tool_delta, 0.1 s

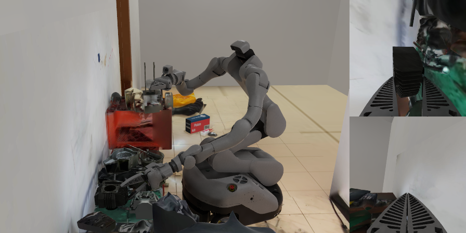R -121 458 1698, -41 -5 -91, -90 -14 41, 0. L -227 866 1344, -84 25 -47, 23 97 11, 70. Camera 934, 0 34 94, 100 0 0

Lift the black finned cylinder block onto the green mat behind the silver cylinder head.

R500500500500500500500 L502505499498500500459
